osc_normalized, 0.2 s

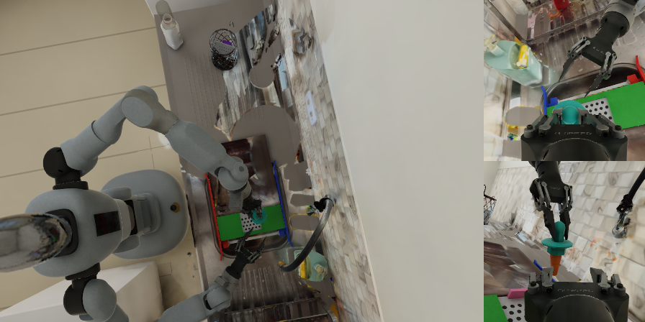R 585 -163 122, 70 71 1, 65 -64 40, 63. L 589 -98 165, 21 -59 -78, -92 14 -35, 27. Camera 537 16 1456, 3 9 -100, 98 -19 1

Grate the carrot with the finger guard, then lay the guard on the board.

[-0.090, -0.156, -0.032, -0.044, 0.078, -0.203, -0.26, -0.110, -0.075, -0.057, 0.057, 0.197, 0.047, 1.00]
